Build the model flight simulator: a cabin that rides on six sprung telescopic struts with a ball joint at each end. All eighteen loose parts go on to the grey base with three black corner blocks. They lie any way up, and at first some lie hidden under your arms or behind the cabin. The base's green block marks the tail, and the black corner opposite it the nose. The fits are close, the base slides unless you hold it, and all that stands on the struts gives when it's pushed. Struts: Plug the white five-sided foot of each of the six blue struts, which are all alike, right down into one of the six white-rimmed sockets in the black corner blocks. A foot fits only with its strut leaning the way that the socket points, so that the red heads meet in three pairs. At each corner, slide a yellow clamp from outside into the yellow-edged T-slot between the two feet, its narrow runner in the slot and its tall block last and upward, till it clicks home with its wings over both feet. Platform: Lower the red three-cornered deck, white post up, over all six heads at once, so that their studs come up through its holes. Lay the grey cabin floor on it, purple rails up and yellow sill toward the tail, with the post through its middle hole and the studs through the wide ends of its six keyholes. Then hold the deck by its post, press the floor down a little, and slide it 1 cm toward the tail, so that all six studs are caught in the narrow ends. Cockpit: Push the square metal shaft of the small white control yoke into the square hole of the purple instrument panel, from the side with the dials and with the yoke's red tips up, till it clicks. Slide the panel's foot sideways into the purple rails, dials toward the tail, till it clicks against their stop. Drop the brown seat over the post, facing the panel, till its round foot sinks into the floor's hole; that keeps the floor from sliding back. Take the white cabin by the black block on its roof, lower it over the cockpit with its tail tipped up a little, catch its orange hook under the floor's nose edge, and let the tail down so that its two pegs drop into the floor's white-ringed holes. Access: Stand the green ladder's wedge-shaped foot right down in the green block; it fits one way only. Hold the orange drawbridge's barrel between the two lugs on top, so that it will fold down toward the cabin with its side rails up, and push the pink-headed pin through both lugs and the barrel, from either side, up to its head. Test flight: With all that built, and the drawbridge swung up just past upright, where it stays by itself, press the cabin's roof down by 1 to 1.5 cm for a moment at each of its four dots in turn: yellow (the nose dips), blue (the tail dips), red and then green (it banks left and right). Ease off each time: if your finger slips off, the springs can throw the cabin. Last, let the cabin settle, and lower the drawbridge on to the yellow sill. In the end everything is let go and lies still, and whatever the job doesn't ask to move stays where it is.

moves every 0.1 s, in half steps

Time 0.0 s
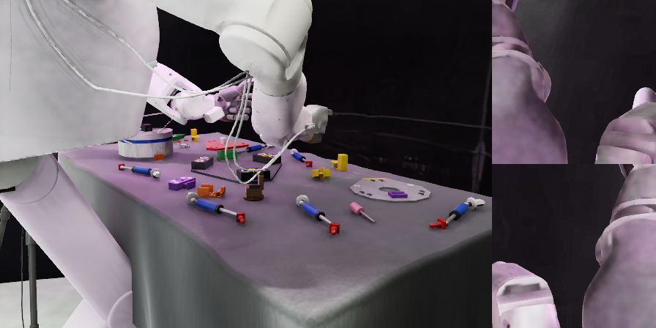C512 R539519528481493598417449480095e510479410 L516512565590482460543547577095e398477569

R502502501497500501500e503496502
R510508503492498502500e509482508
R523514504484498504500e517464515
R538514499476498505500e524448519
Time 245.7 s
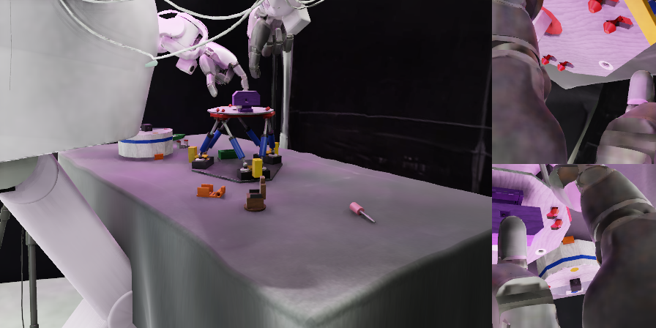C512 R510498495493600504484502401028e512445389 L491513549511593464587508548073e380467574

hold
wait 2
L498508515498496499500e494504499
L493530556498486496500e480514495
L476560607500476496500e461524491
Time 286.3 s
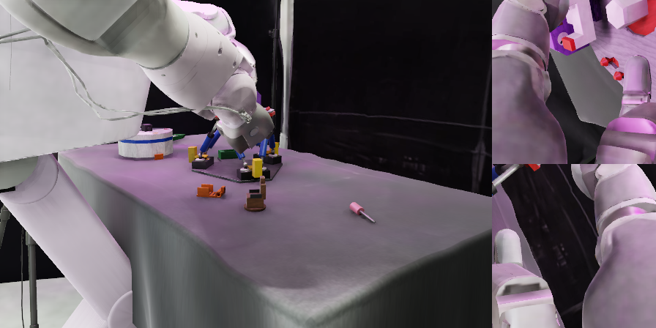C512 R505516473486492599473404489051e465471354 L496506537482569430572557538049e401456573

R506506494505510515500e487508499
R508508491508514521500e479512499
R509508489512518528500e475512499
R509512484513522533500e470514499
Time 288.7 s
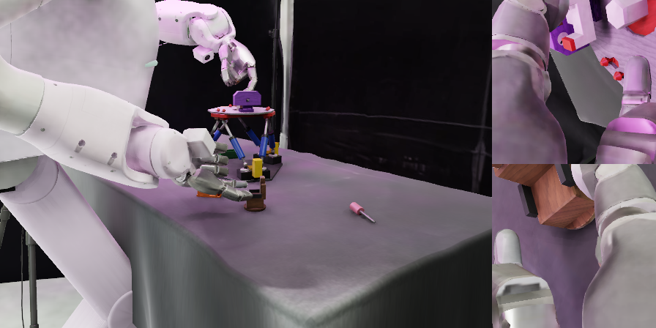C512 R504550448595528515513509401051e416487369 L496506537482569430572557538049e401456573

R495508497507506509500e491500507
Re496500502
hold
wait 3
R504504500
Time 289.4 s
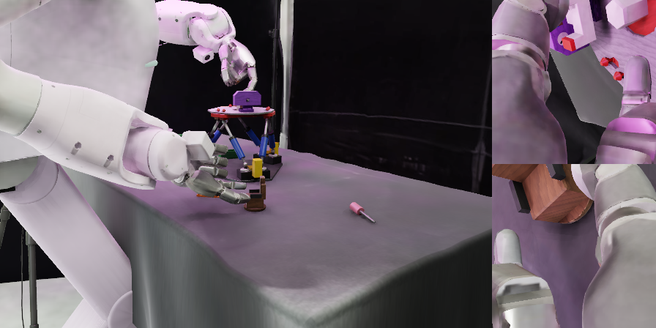C512 R503551448594530514511511401051e415488370 L496506537482569430572557538049e401456573

R509508501
R511508502
R511508502
R509506501
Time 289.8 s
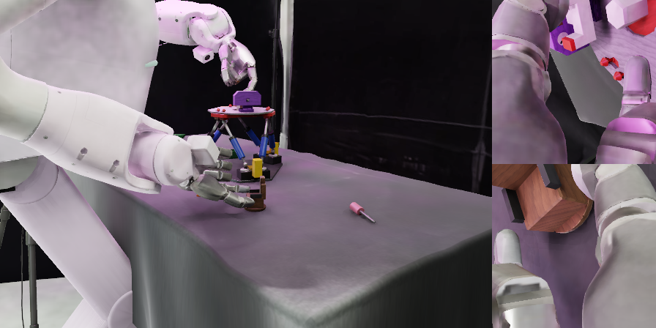C512 R505552448594530514511511401051e416490370 L496506537482569430572557538049e401456573

R509506501
R506504501
R504504500500502500495
R504506500500502500495
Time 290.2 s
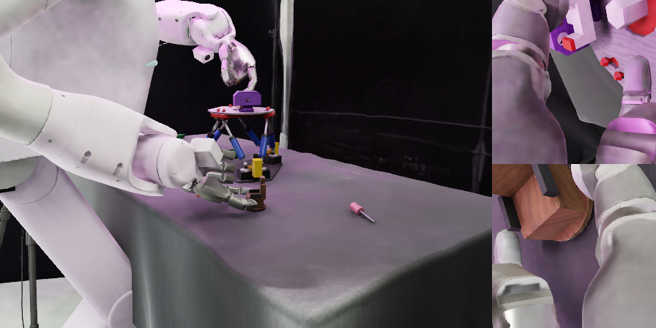C512 R507553448594530513510511401050e417491371 L496506537482569430572557538049e401456573

R506506501
R506504501
R504504500
R504506500
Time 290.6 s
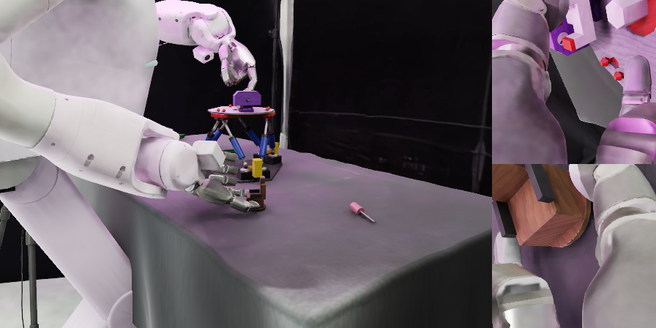C512 R508555448594530513510511401049e418492372 L496506537482569430572557538049e401456573

R505506503
R505504503
R504504500
R504502500500500500491
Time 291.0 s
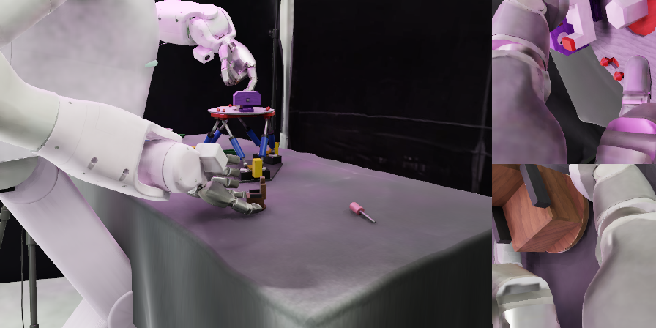C512 R509556448594530513510511401046e418493372 L496506537482569430572558538049e401456573

R504502500500500500491
R503502499500500500488
R502500501500500500491
R502500501500500500468
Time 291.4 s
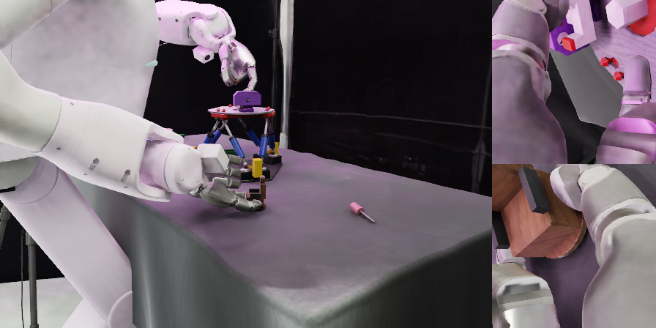C512 R509556448594530513510511401030e419493372 L496506537482569430572558538049e401456573

R500500500500500500471
R500500500500500500473
R500500500500500500473
R500498500500500500473
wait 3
R507490516504494498490e511506497
R522458557512482491490e540518496
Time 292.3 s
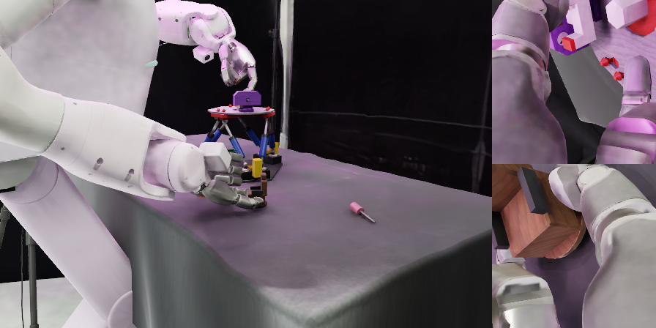C512 R511553452594528517514514402030e422494372 L496506537482569430572558538049e401456573

R535416606521466480490e576530494
R537378638526450471490e608534494
R524352644528440465490e632528497
R504340635524434463490e646512500
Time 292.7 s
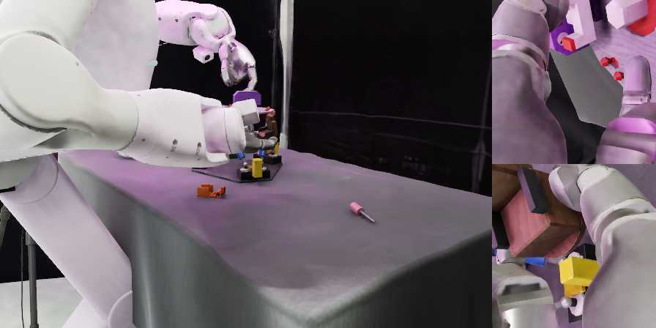C512 R516525481582501557555524420030e446500371 L496506537482569430572558538049e401456573

R484342614520434463490e651492503
R470356587512438463490e641472504
R464382558504446465490e622458505
R466410534498456471490e597452504
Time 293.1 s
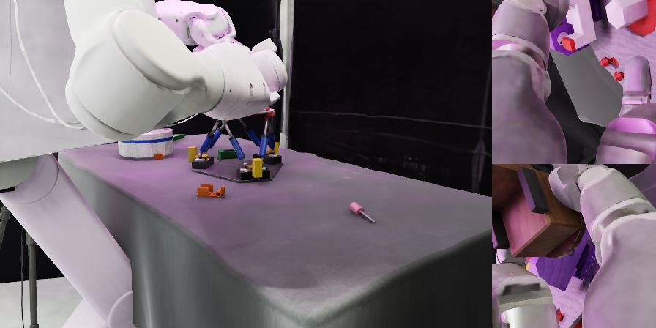C512 R509497498547479586588510454029e473494372 L496506537482569430572558538049e401456573

R475438518496468479490e568458503
R486464508496482486490e538474502
R494488503499494495490e513490501
hold
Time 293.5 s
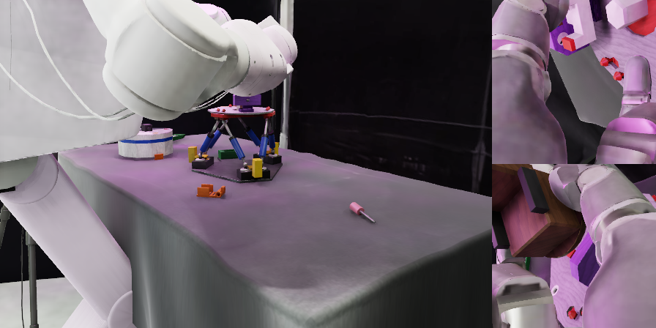C512 R507490500535477591594501465029e482489372 L496506537482569430572558538049e401456573

hold
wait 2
L502498497501502498500e503500499
L511486486503508490500e508500498
L522470471505518480500e514500496
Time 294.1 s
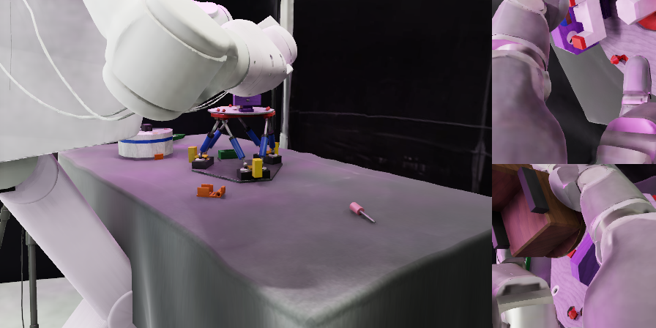C512 R507490500535477591594502465029e482489372 L498504534482571432577553535049e402456573

L529458459509526473500e520500493
L528450449512534468500e523500493
L527442439512540463500e526500492
L523436434513542461500e529502489
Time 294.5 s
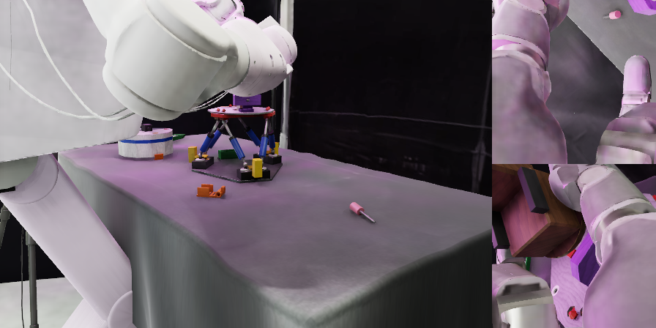C512 R507490500535477591594502465029e482489372 L504492523486582444595527515049e407456571

L515436432515544463500e529502489
L506440434517544464500e528500488
L502444438516542465500e528500488
L498450448516540470500e526500487
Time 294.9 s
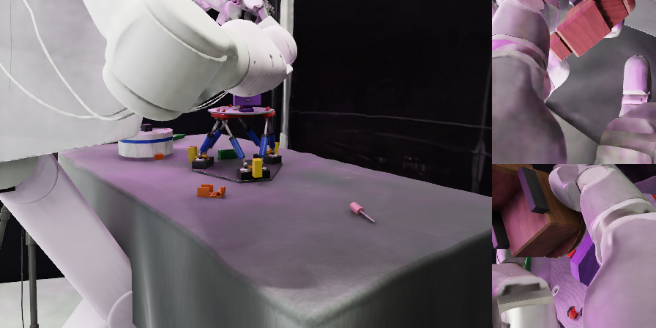C512 R507490500535477591594502465029e482489372 L505479509493591459599500484049e413456569

L496458456515534474500e523500488
L494466464514528480500e519500491
L494476475511520486500e514500492
L496486486505510491500e506500497
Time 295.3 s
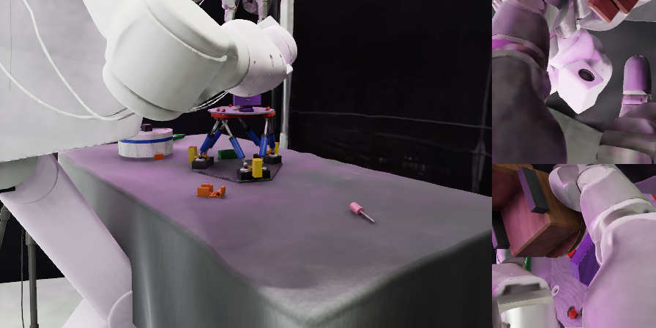C512 R507490500535477591594502465029e482489372 L504473503499595468593489466049e417456567

L498496496e503500499
hold
hold
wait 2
L503508499
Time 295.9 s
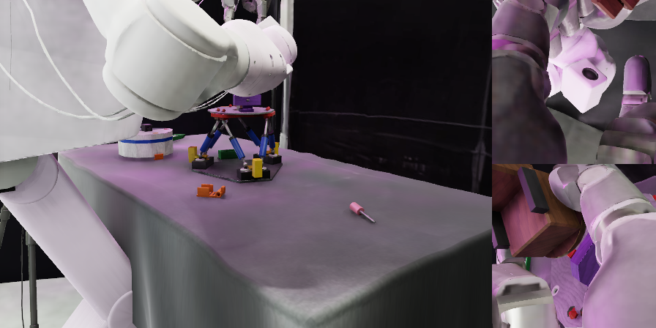C512 R507490500535477591594502465029e482489372 L504473502500595468593488465049e417456567

L502516497501502498500
L502518497
L502514497
L501514498
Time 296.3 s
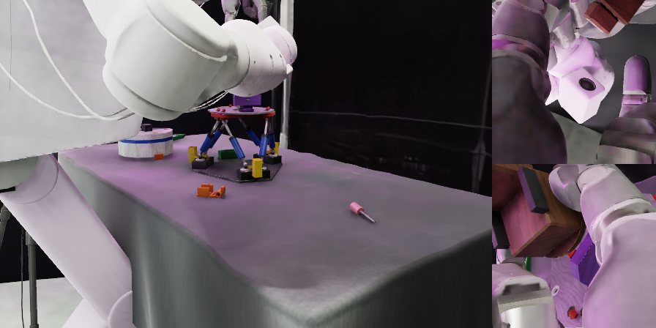C512 R507490500535477591594502465029e482489372 L505476502500595468593488464049e417457567

L501514498
L501512498
L501512498
L501510498
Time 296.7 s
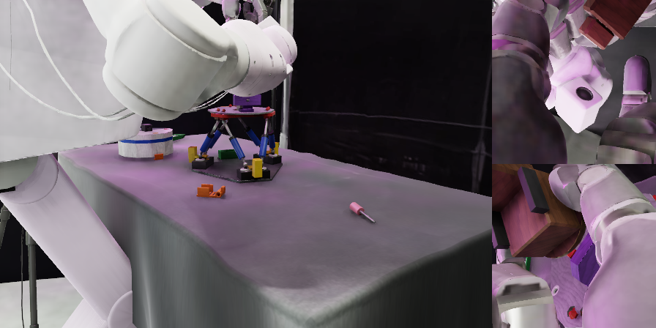C512 R507490500535477591594502465029e482489372 L505479501500595468593488464049e417458567

L501510498e499492502
L501508498e499492502
L500504500501500498495
L500506500501500498495
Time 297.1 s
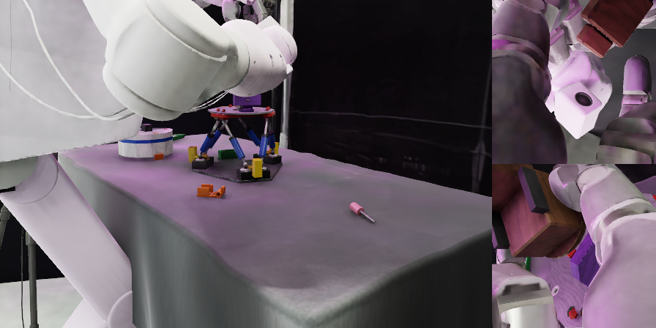C512 R507490500535477591594502465029e482489372 L505480501501595469592487464048e416458567

L502508501
L500508500
L501508498
L503508499
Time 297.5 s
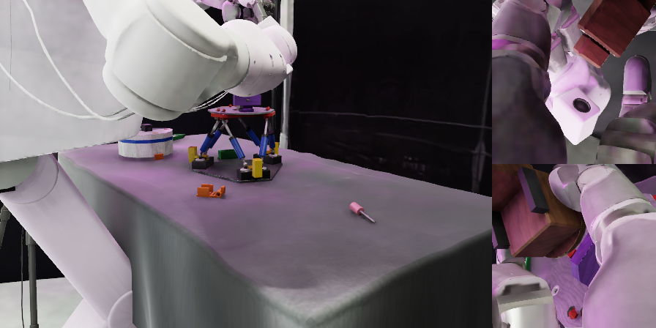C512 R507490500535477591594502465029e482489372 L505482501501595469592487464047e416458567

L500508500
L500506500
L501506498500500500490
L501506498500500500490
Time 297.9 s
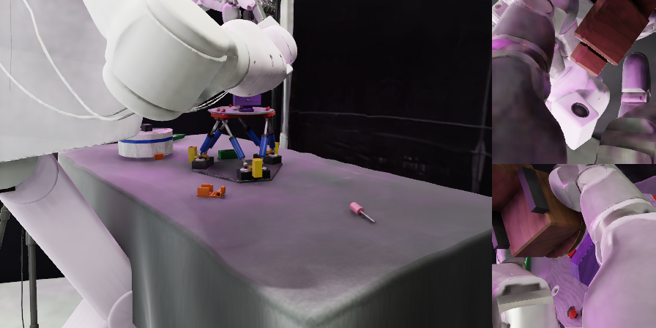C512 R507490500535477591594502465029e482489372 L505483501501595469592487464038e416459567

L500504500500500500488
L500502500500500500491
L500502500500500500471
L500500500500500500474
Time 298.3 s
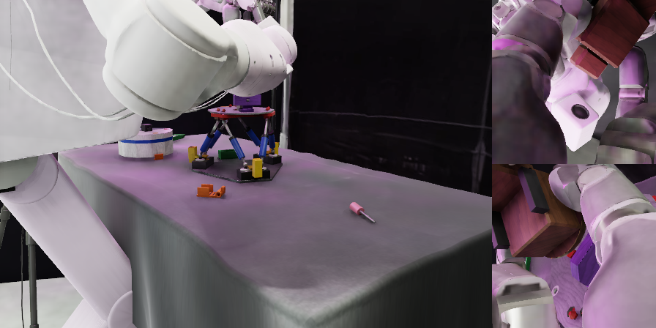C512 R507490500535477591593501465029e482489372 L505483501501595469592487464028e416459567

L500500500502500501475
L500500500502500501475
L500500500500500500475
hold
R501500498500500500527
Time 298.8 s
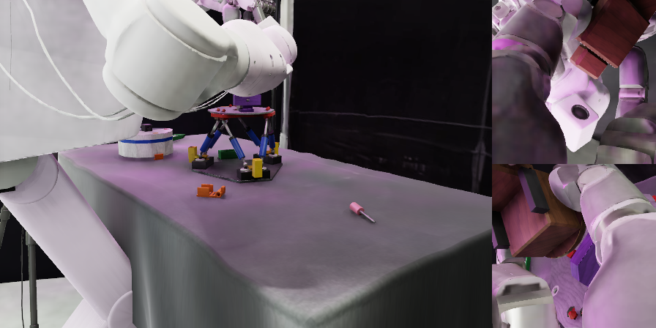C512 R507490500535477591594501465030e482489372 L505483501501595469592488464027e416459567

R499500497500500500528
R499498497500500500521
R499500497e512478491
Re514480492
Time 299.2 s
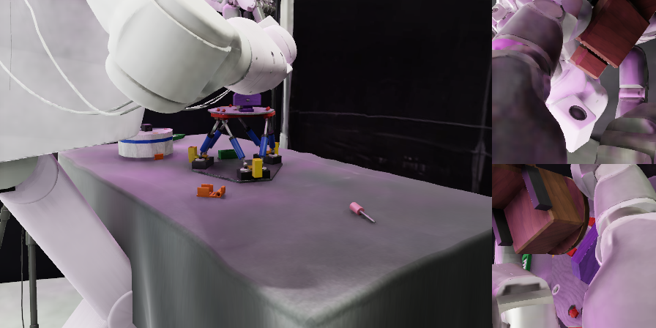C512 R506490500535477591594501465050e483487371 L505483501501595469592488464027e416459567

hold
hold
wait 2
R502500489e500486488
R499498469500504500500e500456468
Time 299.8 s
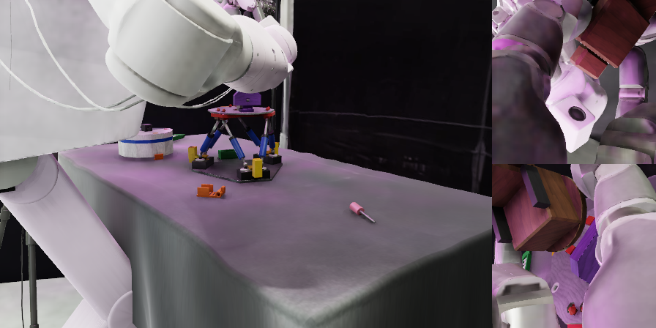C512 R506490498535477591593502464050e484483369 L505483501501595469592488464027e416459567

R491498453e502422453
R476496454e511406458
R468494467497496501500e516412472
R474496485e515442490
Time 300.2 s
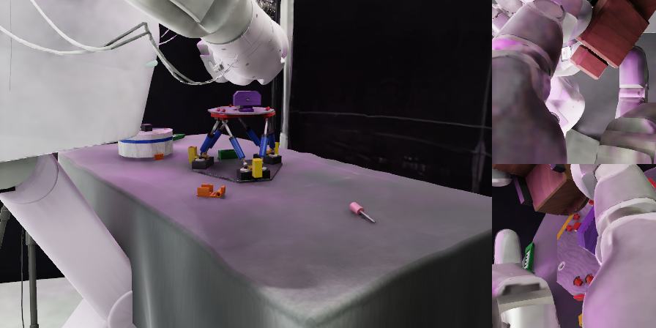C512 R502488490535477591593502464050e485467362 L505483501501595469592488464027e416459567

R489500496e508478498
hold
hold
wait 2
L500506512492492502490e487510506
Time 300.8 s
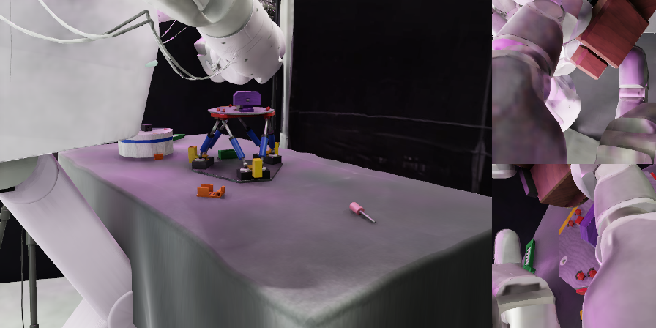C512 R501488489535478591593502464050e486465361 L505483501501595469592488464027e416459567

L500516544471474502490e449532519
L496530586451450504490e405552527
L486546622444434509490e375554526
L474556638449428512490e367542517
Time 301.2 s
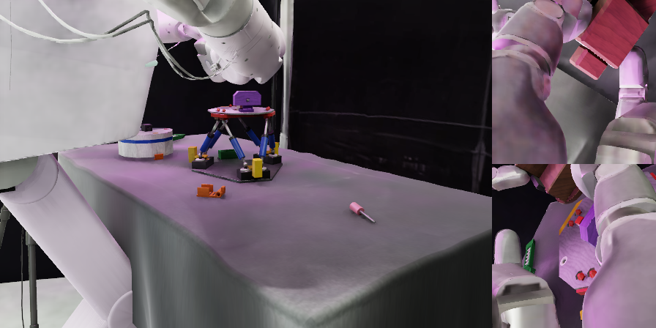C512 R501488489535478591593502464050e486465361 L503491521517578440599486509027e396469572

L466556629461434514490e385524506
L472538583478458510490e427508501
L488514532491486504490e472500500
L497502505
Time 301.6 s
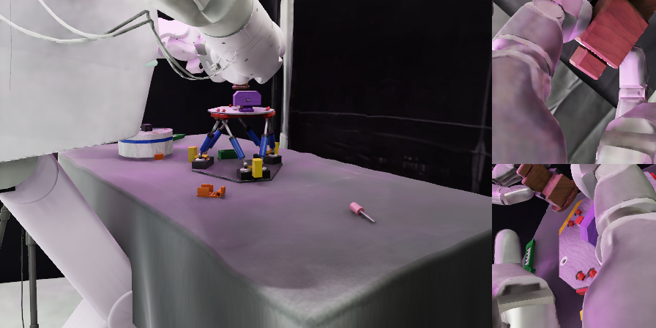C512 R501488489535478591593502464050e486465361 L499497536528570434593495535027e382471572

hold
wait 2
L501514491499496502490e498504499
L504538474498490503490e500512496
L501542470497490505490e500514496
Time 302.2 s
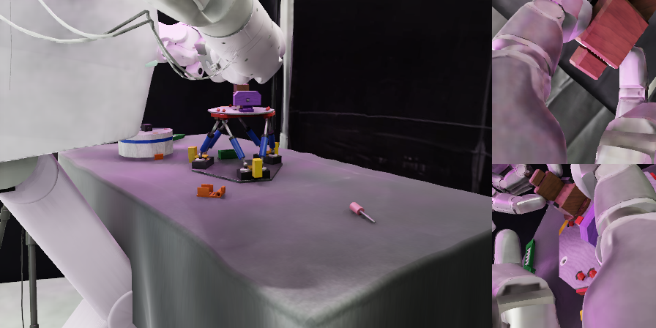C512 R501488489535478591593502464050e486465361 L499502532530570435592498540027e382473572

L499522486e501506498
L501504498
hold
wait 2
L499504502
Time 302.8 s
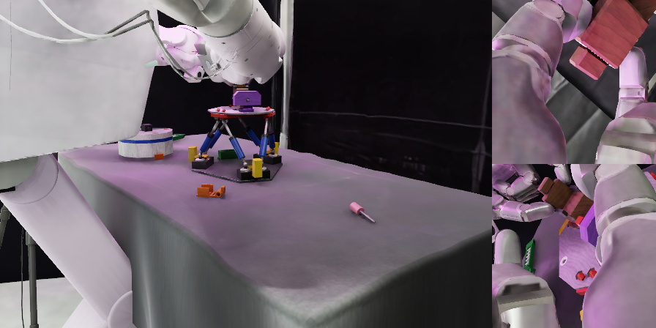C512 R501488489535478591593502464050e486465361 L499504531530570435591498540027e382473572

L499510502500502500490
L499512502
L500512500
L500508500
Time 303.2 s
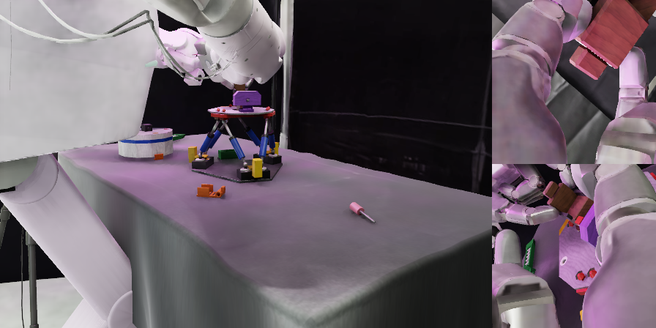C512 R501488489535478591593502464050e486465361 L499506532529570435592499540027e382474571

L500506500
L500508500
L500508500
L500508500
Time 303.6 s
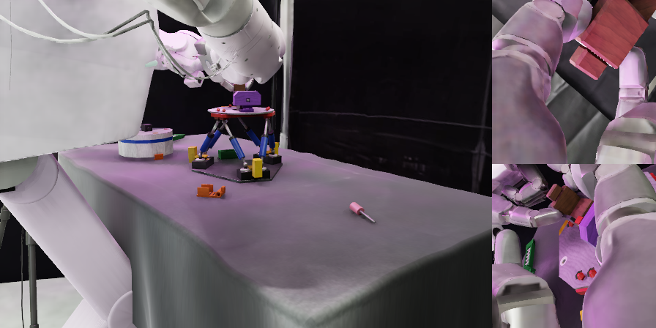C512 R501488489535478591593502464050e486465361 L499507532529570434592498540027e382474571

L500508500
L500508500
L500508500
L500508500
